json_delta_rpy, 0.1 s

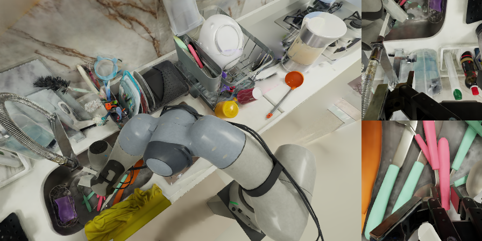R 471 224 33, -6 37 -93, 72 66 21, 25. L 346 352 594, 48 2 -88, 2 100 3, 88. Camera 131 -47 1014, 36 -26 -90, -58 -81 0

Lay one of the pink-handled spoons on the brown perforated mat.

{"right": {"grip": 0.28}}
